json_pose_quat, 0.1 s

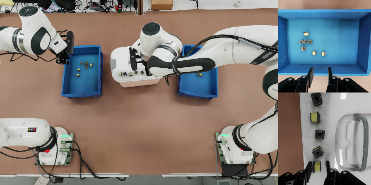R 362 -23 175, 0 0 -100, 99 11 0, 33. L 418 439 212, -1 0 -100, -100 -6 1, 34. Camera -87 23 1040, 35 0 -94, 0 -100 -1
{"right": {"position": [0.362, -0.023, 0.175], "rotation": [0.001, -0.667, -0.745, 0.002], "gripper": 0.033}, "left": {"position": [0.418, 0.439, 0.212], "rotation": [0.004, 0.727, -0.687, -0.002], "gripper": 0.034}}

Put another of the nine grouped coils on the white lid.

{"right": {"position": [0.362, -0.023, 0.178], "rotation": [-0.001, -0.669, -0.743, 0.002]}, "left": {"gripper": 0.033}}
